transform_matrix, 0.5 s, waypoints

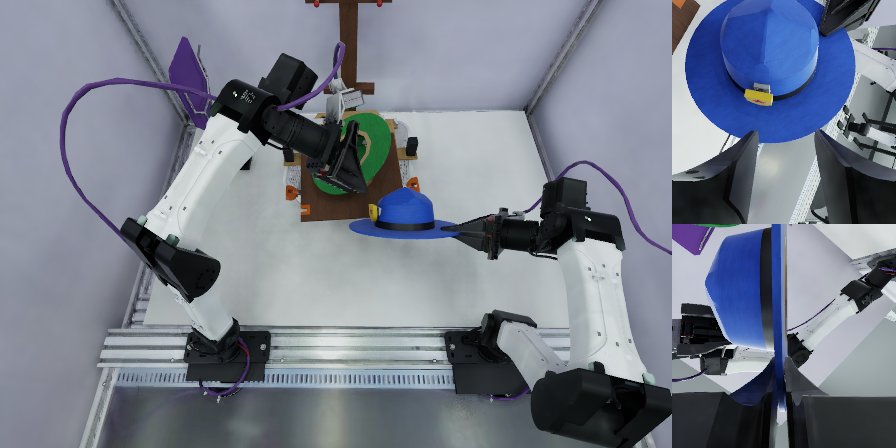R 175 -176 260, 35 83 -43, -79 2 -61, 4. L 238 3 331, -10 -82 -56, -54 -43 73, 46. Camera -117 18 842, 47 4 -88, 0 -100 -4
right matrix: 0.504 -0.789 0.351 0.175 -0.556 0.015 0.831 -0.176 -0.661 -0.614 -0.431 0.260; gripper: 0.004
left matrix: 0.836 -0.540 -0.097 0.238 -0.371 -0.427 -0.825 0.003 0.404 0.725 -0.557 0.331; gripper: 0.046

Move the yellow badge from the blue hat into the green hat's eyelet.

right matrix: 0.436 -0.834 0.337 0.174 -0.446 0.126 0.886 -0.175 -0.782 -0.537 -0.317 0.279; gripper: 0.000
left matrix: 0.836 -0.540 -0.096 0.238 -0.371 -0.427 -0.825 0.003 0.404 0.725 -0.557 0.331
